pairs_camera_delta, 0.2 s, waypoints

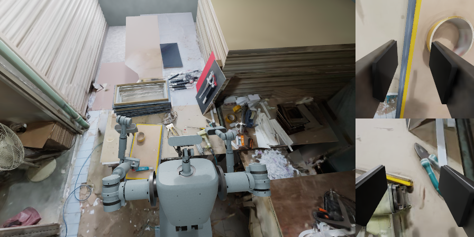R 295 72 1418, -9 -19 98, 99 -9 7, 61. L -394 134 1342, 0 42 91, 100 -7 3, 36. Camera 1375, -1 -50 -87

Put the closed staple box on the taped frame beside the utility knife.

R: position x=+71 y=+10 z=-5 rotation rx=+0.1 ry=+2.7 rz=+3.6 grip=-1 | L: position x=+0 y=+0 z=+0 grip=-1
